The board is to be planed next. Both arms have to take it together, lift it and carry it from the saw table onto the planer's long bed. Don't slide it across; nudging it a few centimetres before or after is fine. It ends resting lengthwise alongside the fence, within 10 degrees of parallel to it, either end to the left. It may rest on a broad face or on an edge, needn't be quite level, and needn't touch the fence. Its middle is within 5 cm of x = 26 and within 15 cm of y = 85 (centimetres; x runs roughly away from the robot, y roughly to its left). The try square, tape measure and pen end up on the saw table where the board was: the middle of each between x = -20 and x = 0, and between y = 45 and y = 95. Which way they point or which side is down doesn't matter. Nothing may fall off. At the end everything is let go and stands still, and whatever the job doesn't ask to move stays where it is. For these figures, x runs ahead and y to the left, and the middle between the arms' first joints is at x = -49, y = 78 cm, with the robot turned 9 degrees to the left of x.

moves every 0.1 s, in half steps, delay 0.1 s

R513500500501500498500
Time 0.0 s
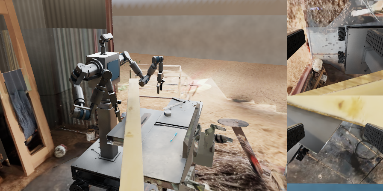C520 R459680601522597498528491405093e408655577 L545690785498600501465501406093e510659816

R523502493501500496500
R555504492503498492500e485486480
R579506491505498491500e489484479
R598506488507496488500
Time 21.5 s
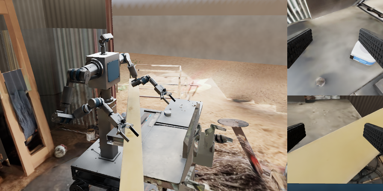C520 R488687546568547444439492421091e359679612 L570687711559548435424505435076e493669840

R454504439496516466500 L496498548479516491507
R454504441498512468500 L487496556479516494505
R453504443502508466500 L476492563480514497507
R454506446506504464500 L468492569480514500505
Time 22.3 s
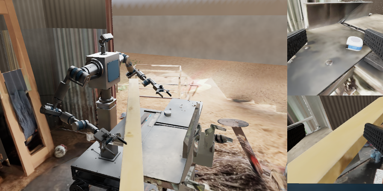C520 R469689521575512435436538433091e335670621 L559681738543520412411491454089e474649879

R471526447535496452500 L420482595485512513500
R477528449537494453500 L416482594483510515500e429430548
R484528452538494458500 L411484590484508518500e413444536
R490524454540492462500 L408486591485506519500
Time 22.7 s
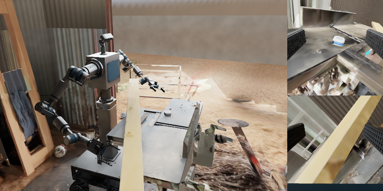C520 R463696510579502439458575448091e332662605 L543675758535511407410477464092e460633891

R495524461539490467500 L405486588484500523500
R498524463536492470500 L405486588485498526500
R503524467538492474500 L405490588485494526500
R505526468538490474500 L405490586483492528500e382454494
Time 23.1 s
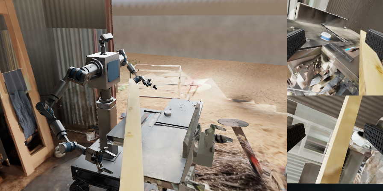C520 R462702503583499444483595473091e336657592 L524672776533506406415458468092e439622895

R505520471532492479500 L403492584484486530500
R507518478528494484500 L403492584484484530500
R507512485521496489500 L404496587481480534500
R503508490512496494500 L405494586480476532500
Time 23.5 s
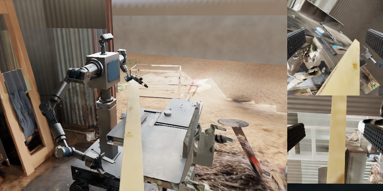C520 R463706498585500448499600497091e341656586 L503669794541502409430437467092e416611892

R501504496505498497500 L405498586481470534500e400438452
L406502587481468534500e405440446
L406506587482462532500
L408506585484458530500
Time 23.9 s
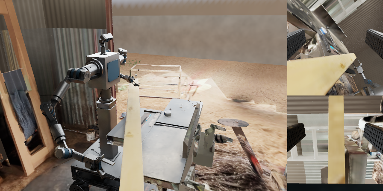C520 R464707496586500449501600501091e342656584 L484669812560501420455418465092e397598883

L410514589482454529500
L413520592482450526500
L418532591481446524500
L426542592481442521500
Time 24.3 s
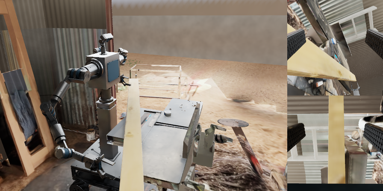C520 R464707496586500449501600501091e342656584 L464673831583507445486407467092e384592870

L441558591480440512500
L452572590478440506500
L475584584477440497500
L489592583478440493500
